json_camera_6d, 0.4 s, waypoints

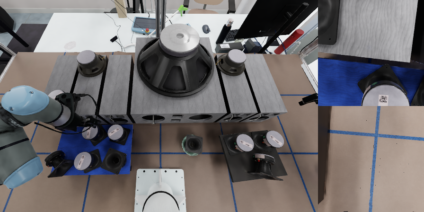R 813 -14 691, 2 39 92, 100 -8 1, 88. L -352 105 608, -2 39 92, 98 -15 8, 87. Camera 811, 1 -39 -92
{"right": {"position": [0.813, -0.014, 0.691], "rotation": [-0.074, -0.918, 0.390, 0.997, -0.078, 0.007], "gripper": 0.088}, "left": {"position": [-0.352, 0.105, 0.608], "rotation": [-0.175, -0.908, 0.382, 0.984, -0.155, 0.084], "gripper": 0.087}}

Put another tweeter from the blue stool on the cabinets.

{"right": {"position": [0.813, -0.014, 0.691], "rotation": [-0.074, -0.918, 0.390, 0.997, -0.078, 0.007], "gripper": 0.088}, "left": {"position": [-0.345, 0.123, 0.616], "rotation": [-0.183, -0.906, 0.382, 0.983, -0.164, 0.082], "gripper": 0.088}}
